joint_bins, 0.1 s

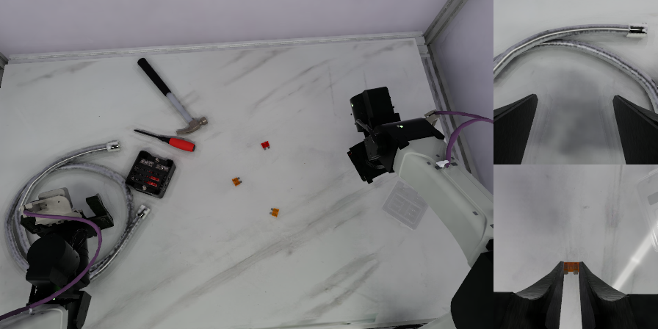R joints 7 106 77 -49 23 76, 378 -297 57, 23 -37 -90, -93 -34 -10, 18. L joints -6 91 11 64 -19 -1, 346 329 46, 94 23 -26, 22 -97 -8, 84. Camera 142 -10 763, 34 -4 -94, -8 -100 1

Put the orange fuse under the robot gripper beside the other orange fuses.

136 124 129 125 129 134 32 128 128 128 128 128 128 255
